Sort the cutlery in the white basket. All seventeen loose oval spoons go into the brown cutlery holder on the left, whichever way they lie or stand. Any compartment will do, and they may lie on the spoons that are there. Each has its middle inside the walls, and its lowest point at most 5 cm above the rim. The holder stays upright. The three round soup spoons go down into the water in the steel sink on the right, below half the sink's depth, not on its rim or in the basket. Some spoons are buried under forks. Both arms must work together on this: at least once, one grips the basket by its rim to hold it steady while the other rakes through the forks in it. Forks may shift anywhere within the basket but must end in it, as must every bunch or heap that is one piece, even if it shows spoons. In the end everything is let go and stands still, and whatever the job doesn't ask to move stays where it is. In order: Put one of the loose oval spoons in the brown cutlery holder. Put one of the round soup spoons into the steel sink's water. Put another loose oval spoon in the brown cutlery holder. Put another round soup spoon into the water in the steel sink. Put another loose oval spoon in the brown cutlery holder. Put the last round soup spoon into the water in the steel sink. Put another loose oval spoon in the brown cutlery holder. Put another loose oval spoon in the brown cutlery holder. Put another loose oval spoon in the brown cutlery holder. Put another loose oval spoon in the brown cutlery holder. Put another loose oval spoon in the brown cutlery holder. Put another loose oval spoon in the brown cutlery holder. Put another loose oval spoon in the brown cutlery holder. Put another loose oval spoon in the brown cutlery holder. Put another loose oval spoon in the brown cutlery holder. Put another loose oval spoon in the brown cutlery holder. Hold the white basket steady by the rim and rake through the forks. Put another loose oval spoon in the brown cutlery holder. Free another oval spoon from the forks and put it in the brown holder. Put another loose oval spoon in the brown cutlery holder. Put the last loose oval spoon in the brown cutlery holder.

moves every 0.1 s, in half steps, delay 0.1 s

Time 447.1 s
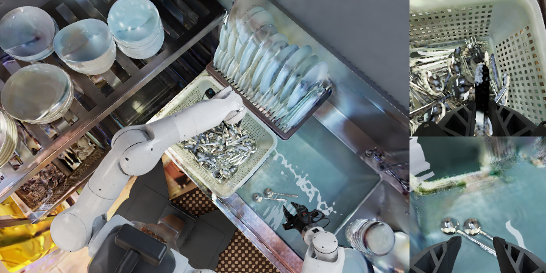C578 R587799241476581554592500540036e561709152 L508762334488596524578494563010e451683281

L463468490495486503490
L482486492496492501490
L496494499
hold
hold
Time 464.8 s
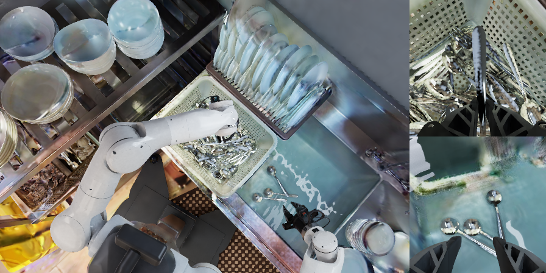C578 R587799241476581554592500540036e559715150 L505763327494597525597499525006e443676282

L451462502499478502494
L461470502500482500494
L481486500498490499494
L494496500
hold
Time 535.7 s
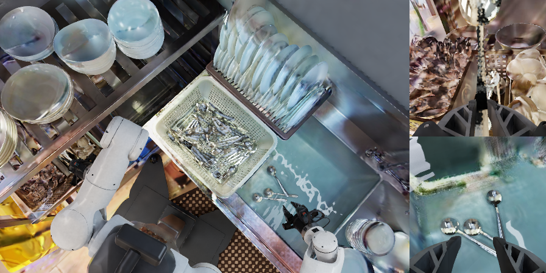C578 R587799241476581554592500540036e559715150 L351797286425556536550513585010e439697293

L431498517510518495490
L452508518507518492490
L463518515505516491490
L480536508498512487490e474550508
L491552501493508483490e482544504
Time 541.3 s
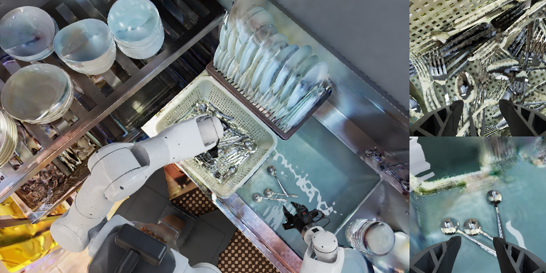C578 R587799241476581554592500540036e559715150 L512775305513599507465498594038e449664266

L585520510503488486500e514550541
L563516508501492490500e500542544
L532506505498496493500
L511502498
hold
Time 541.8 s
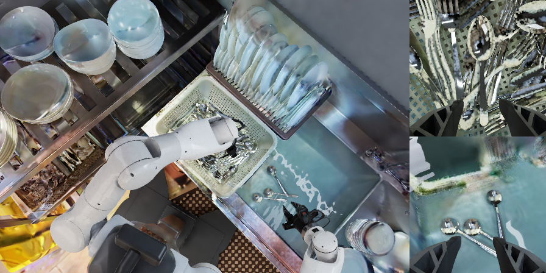C578 R587799241476581554592500540036e559715150 L526778306520598509459500591038e453673272

hold
hold
L516516508499498502479
L532532517499498502479
L539542522499498502488
L538540525499496502500e518576527
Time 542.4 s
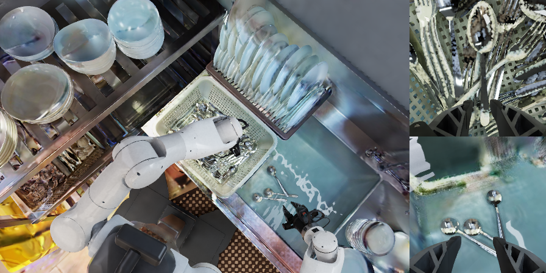C578 R587799241476581554592500540036e559715150 L530782308519598509458500591019e456679273

L532544519e511576529
L525550515
L514540509
L508528503
L503516503
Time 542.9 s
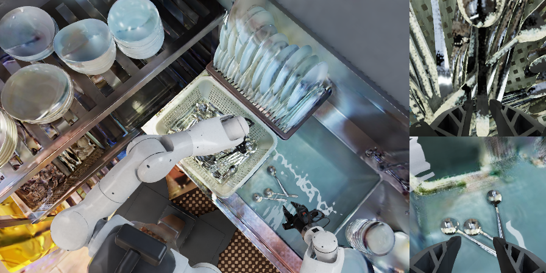C578 R587799241476581554592500540036e559715150 L536793312519598509457500590018e459694278

L502512501
L500506500499500502482e495514509
L498504499499500502482e495510509
L500502500498500499490
L500502500500500500490
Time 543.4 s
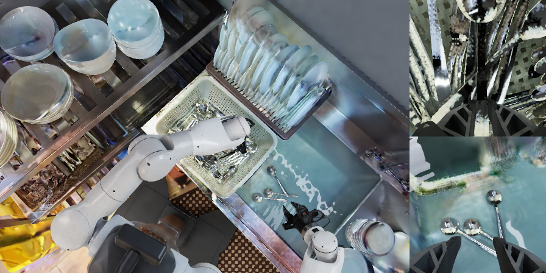C578 R587799241476581554592500540036e559715150 L537795312518598508457500590010e459696278

L497502501500500500490
L498490499
L498476499
L500450500
L497432501
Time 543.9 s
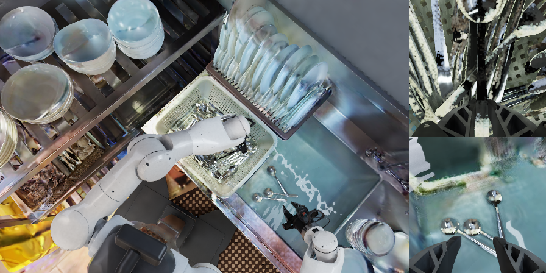C578 R587799241476581554592500540036e559715150 L537790312518598508457500590010e457692279

L473418512501506503490
L447416520500512506490e452436518
L422428531501518509490e439440524
L413444532501522509490
L406450534501522511490
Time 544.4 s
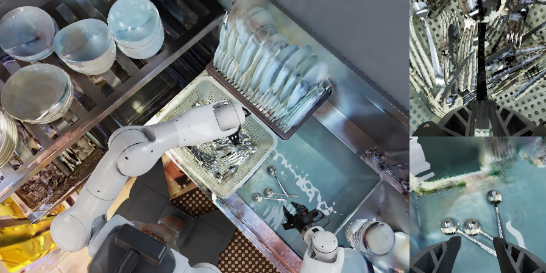C578 R587799241476581554592500540036e559715150 L522771319514599508469497595010e448679281

L407448532499522510490
L414452530499522508490e459450490
L423458529499520508490e474452478
L437468525503514509490
L453476520503510505490
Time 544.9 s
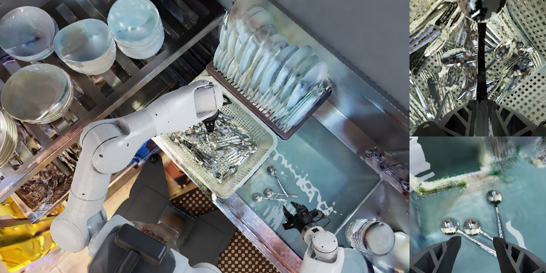C578 R587799241476581554592500540036e559715150 L502759327507600506488495599010e437668281

L474488508499506502490
L491496503e506492489
Le510494489
hold
hold
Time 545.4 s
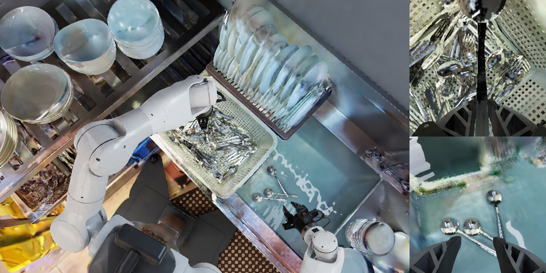C578 R587799241476581554592500540036e559715150 L499757328507600506490495599010e435665279

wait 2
L472500482501512504490
L444500466499526508490
L415502452498536512490
L403504444497540514490
L398502438497542514490e448450461
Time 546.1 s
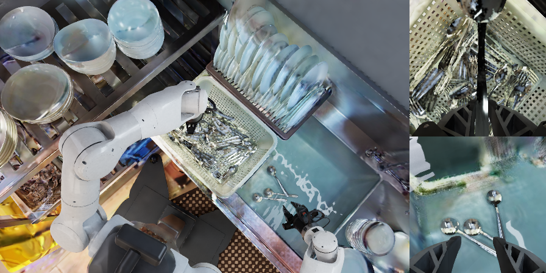C578 R587799241476581554592500540036e559715150 L484757320501600505515495599010e428658275

L398502438497544514490
L396504440497544514490
L396506438497542514490
L390514440500538519490
L382522443501534523490
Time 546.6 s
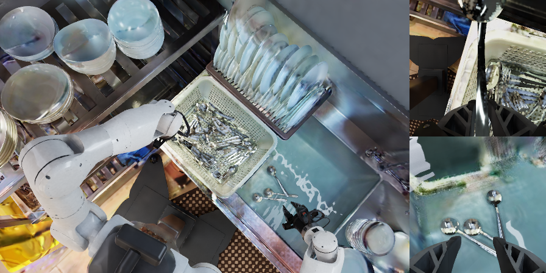C578 R587799241476581554592500540036e559715150 L458758306490599507552499585010e416648265

L379536451506524527490
L381544458509516530490
L379556465512508534490
L382564475516502535490
L382568475517498537490
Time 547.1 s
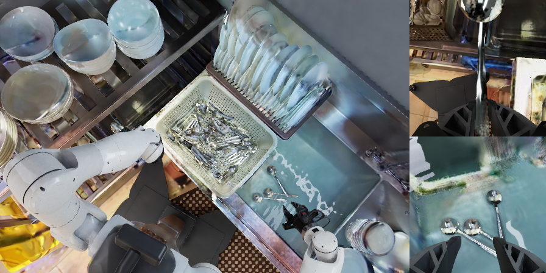C578 R587799241476581554592500540036e559715150 L428769298465591520562507578010e417647261

L384568476516496539490
L384568476514494539490
L384568476515494537490
L381560472511492535490e594590559
L378552467505490535490e599602546
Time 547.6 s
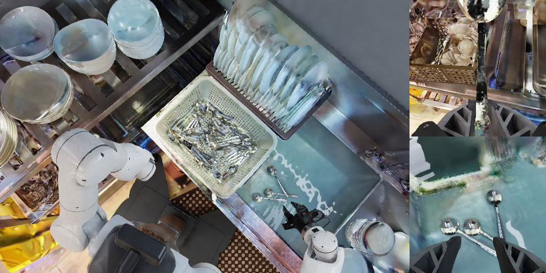C578 R587799241476581554592500540036e559715150 L398786293436571529553513584010e432661275

L377538471504490531490
L376532469502488524490
L376522462501490517490e526586536
L376514460500492513490e524586529
L379506476503502509490
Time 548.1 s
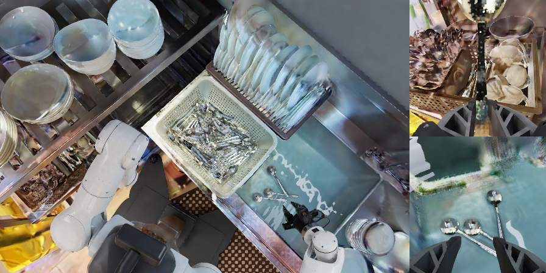C578 R587799241476581554592500540036e559715150 L367794286422557526543519588010e442684287

L382508486507508504490
L401504500509514499490
L417500514510518495490
L439508517507518492490
L454518512503516491490
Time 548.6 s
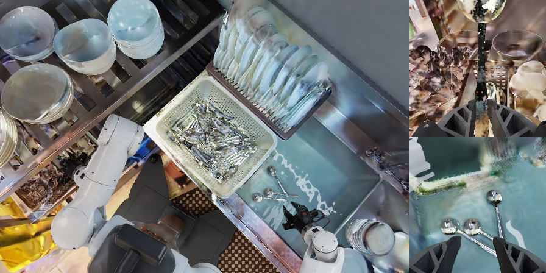C578 R587799241476581554592500540036e559715150 L344796288428556541555509583010e435702296

L476540509499514485490
L489556501494510481490e473554510
L496558499493508483490e482548504
L499552497492508485490
L501546498492504487490
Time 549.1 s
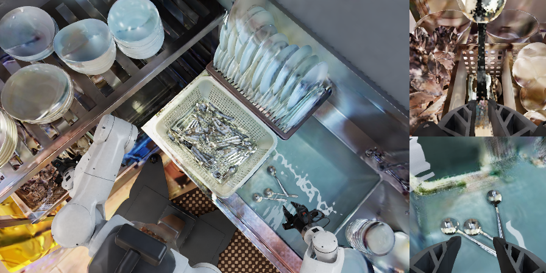C578 R587799241476581554592500540036e559715150 L342809290443568545564503577010e428713299

L499542497493500489490
L500536500492500491490
L499532497492498493490
L498526499493498496490
L499524497493498496490
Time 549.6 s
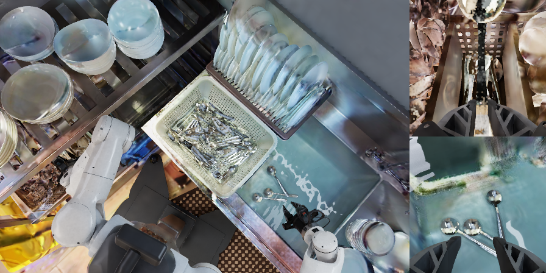C578 R587799241476581554592500540036e559715150 L342818289448575540564504577010e425717300

L501514498
L499504497
hold
hold
hold
hold
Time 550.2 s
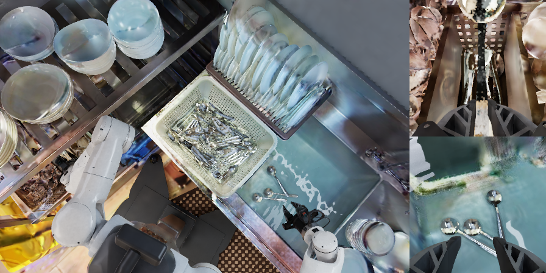C578 R587799241476581554592500540036e559715150 L342819289448577538563504577010e425718300

hold
hold
hold
L500500500500500500514
L500500500500500500513
L500500500500500500510
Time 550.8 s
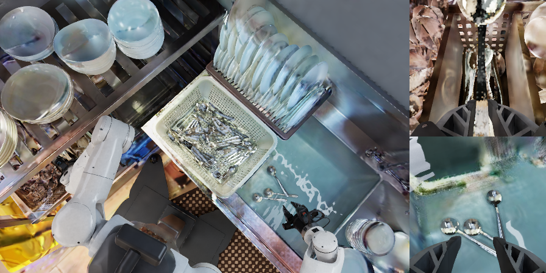C578 R587799241476581554592500540036e559715150 L342819289448577538563504577021e425718300

hold
hold
hold
L508472494507498511500
L516444489513494523500
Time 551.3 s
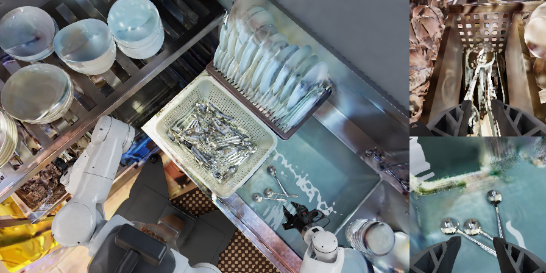C578 R587799241476581554592500540036e559715150 L341817289445574540563504578022e427715299

L542422482515490530500
L557408481516488533500
L589426492506490521507
L613450504497492509507e587394443
L626462521497494501509e571388433
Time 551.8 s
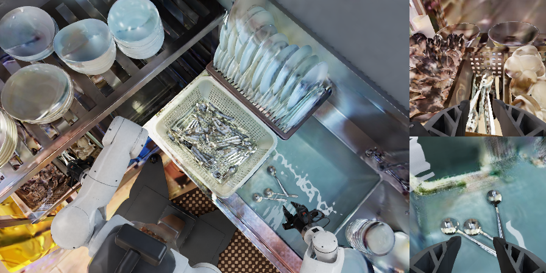C578 R587799241476581554592500540036e559715150 L359798287426556539553511584028e441698291

L625470523496498499505
L626468526496502494506
L628466528495504490500
L624456527492502487505
L622452526490502486500
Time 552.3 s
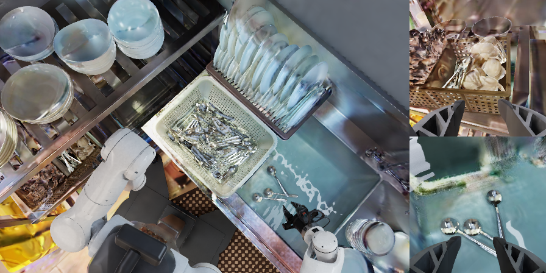C578 R587799241476581554592500540036e559715150 L391789291429562533553516584037e448672274

L620444526488502485500
L619440523484504484500
L616434524485504482500
L613432521485504482500
L615432522484504480500e449462476
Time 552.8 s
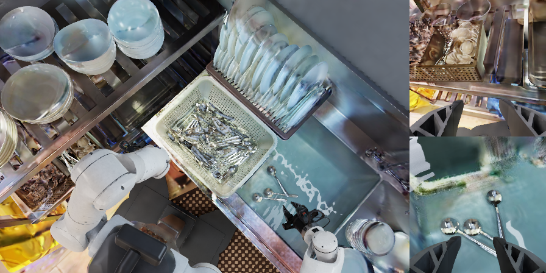C578 R587799241476581554592500540036e559715150 L420774295439576523557521579039e441654260

L618434521482504479500e451474494
L624446521480502478500
L628456522480504478500
L632480521480504478500
L633500519478504478500
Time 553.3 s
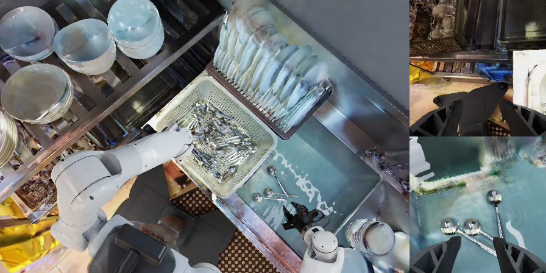C578 R587799241476581554592500540036e559715150 L451762299454588509563526573039e436652261

L631524517476504477500
L629536518476502477500
L612548512479502480500
L597554512482502483500
L556556504491502490500
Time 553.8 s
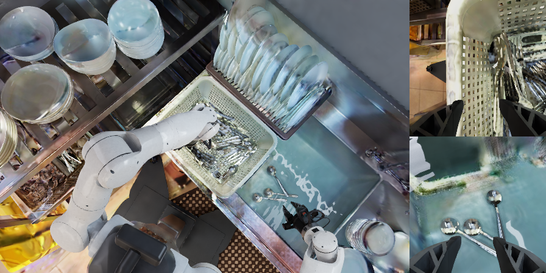C578 R587799241476581554592500540036e559715150 L478770303469595492569528567039e443664273

L521556501
L503532497
L501510498
hold
hold
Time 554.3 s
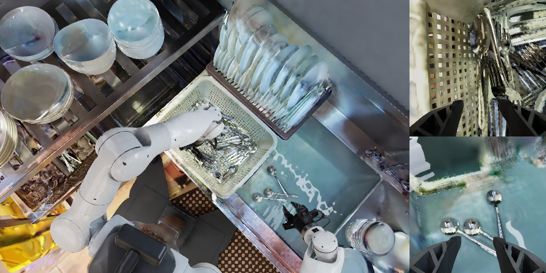C578 R587799241476581554592500540036e559715150 L483779303472596490571527565039e447672277

hold
L487516508500500500476
L474532514500500500476
L463542515497498501486
L466542514
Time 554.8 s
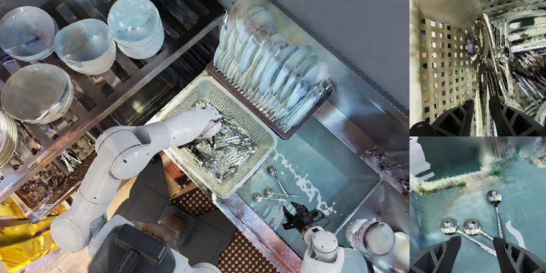C578 R587799241476581554592500540036e559715150 L479784306473596490570527566015e446674279

L470544507
L475548498
L483540494
L487528496
L492516497
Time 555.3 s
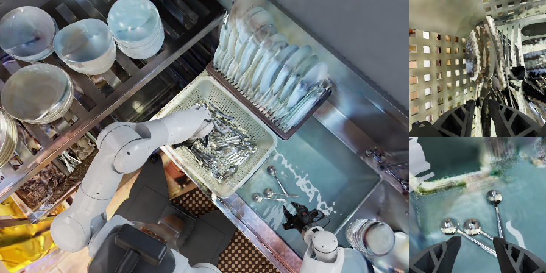C578 R587799241476581554592500540036e559715150 L474793307472596490570527566015e445678282

L492512497
L497506497498500499485
L497504497498500499485
hold
hold
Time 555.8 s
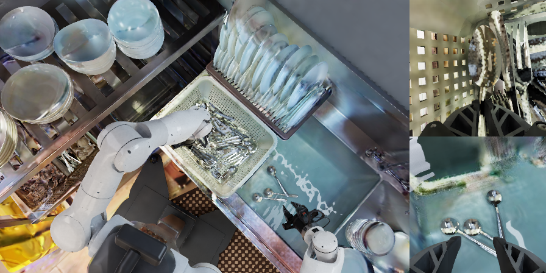C578 R587799241476581554592500540036e559715150 L474795307473596489570527566004e445678283

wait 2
L498484499
L501468498
L511462491
L520470479
L524478472
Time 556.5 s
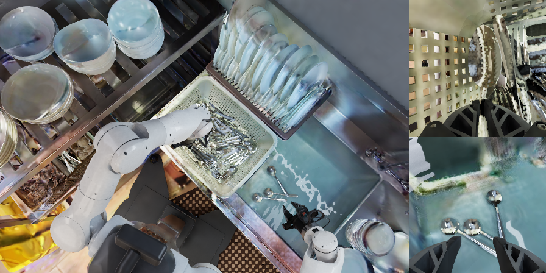C578 R587799241476581554592500540036e559715150 L475789305473596489570528566004e444675281

L527482469
L517478480
L506472494
L502450501
L501432498
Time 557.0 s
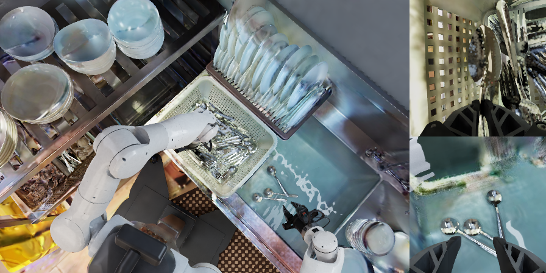C578 R587799241476581554592500540036e559715150 L478782301472595489570528565004e444670278

L508414520509498497497e470454482
L511408535517496493497e470452475
L516418552524494491497
L516434558528492491497
L512452553524492491497
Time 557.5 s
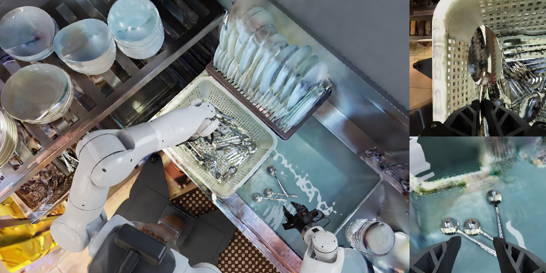C578 R587799241476581554592500540036e559715150 L480764309477597501569516571004e439661273

L509460541519494494497
L504480520509498497497
L504490508
hold
hold
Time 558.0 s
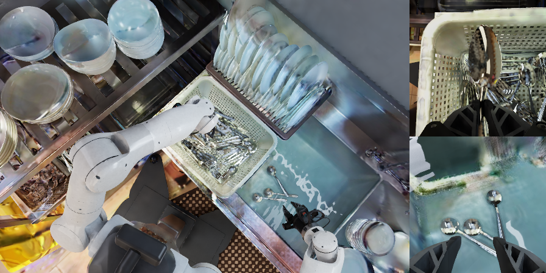C578 R587799241476581554592500540036e559715150 L482758315480597510567506574004e436656268

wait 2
L467494485504498506497
L434490469509498510497
L401490454513498513497
L386490445516498516497
L378500444514498520497
L377510446514498520497
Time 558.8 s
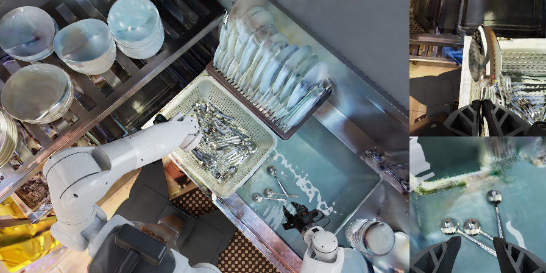C578 R587799241476581554592500540036e559715150 L462755307471593521566503575004e430648259

L376528456514496522497
L376540460511494523497
L380558468511494525497
L384566476510494527497
L384572476508494526497
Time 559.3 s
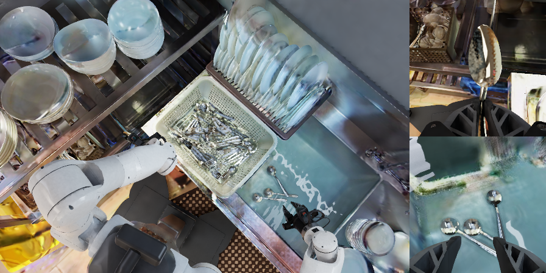C578 R587799241476581554592500540036e559715150 L429766298451581532561506579004e429647256

L387570479508494526497
L388570477508494526497e571560551
L388570477508494526497e581578555
L381556477511494529497
L377548476513494530497
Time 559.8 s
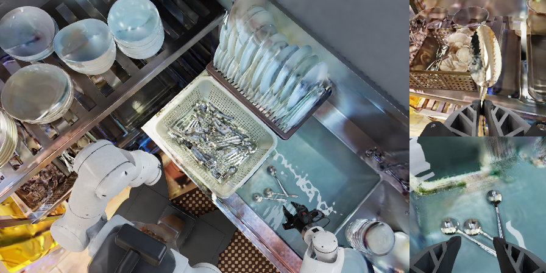C578 R587799241476581554592500540036e559715150 L401784295434565537555509583004e445664268

L372528474517498531497e568614544
L368508472520498534497e568624529
L372486472522500535497
L374476472525502534497
L379470478524508529497e512646527
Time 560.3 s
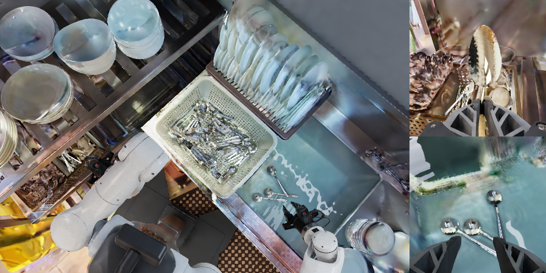C578 R587799241476581554592500540036e559715150 L372786289420539545551506586004e457691278

L384472486523514525497e480650535
L396480501518518517497
L413492519509524510497
L429500529506522502497e437586531
L440508528501518498497e435564529
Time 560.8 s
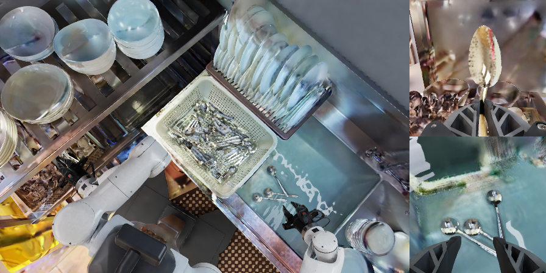C578 R587799241476581554592500540036e559715150 L344782291426519564566500575004e452725284

L459522522494508492497
L476536515487504487497
L484546511482498483497
L484552509479496480497
L487554513480496478497
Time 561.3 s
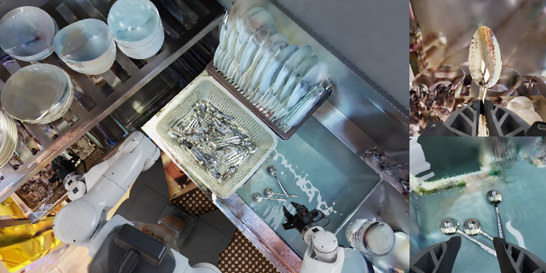C578 R587799241476581554592500540036e559715150 L338793295432538563568500573004e443731290

L485556512478494478497
L489550513479494480497
L489542513485496482497
L490536509486496485497e488504504
L490532509487496487497e491504503
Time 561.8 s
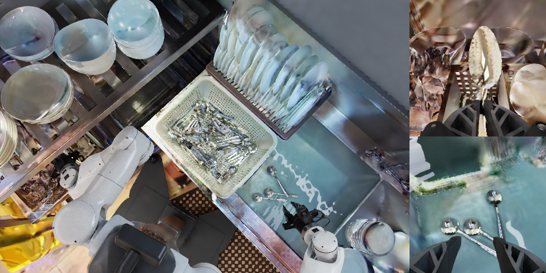C578 R587799241476581554592500540036e559715150 L335807297438560550564502577004e438728293

L495528509489500490497
L494524506491500490497
L492520504492498493497
L492518506494498494497
L494516504494498494497
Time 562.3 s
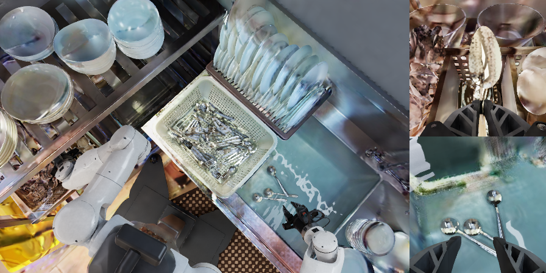C578 R587799241476581554592500540036e559715150 L334813298443570544564503577004e436728294

L497514503495498496497
L499506504
hold
hold
hold
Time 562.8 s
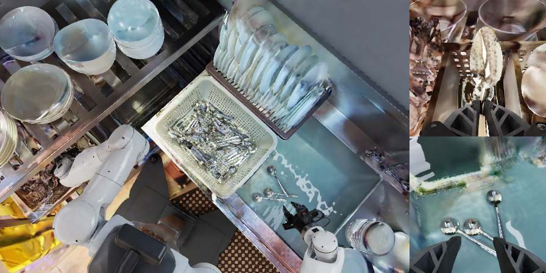C578 R587799241476581554592500540036e559715150 L333815298444572541563504578004e435728294

L500502500501500498518
L500502500500500500518
L500500500500500500513
hold
hold
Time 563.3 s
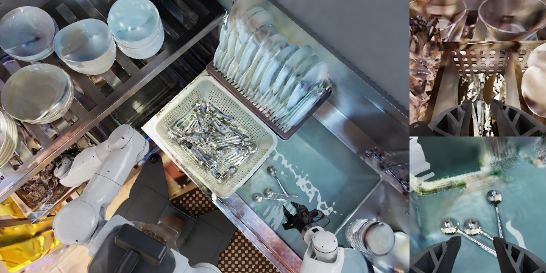C578 R587799241476581554592500540036e559715150 L333815299445572542563504578020e435728294

hold
hold
L519478481505498510500
L539458460509496518500
L566444442508492522500
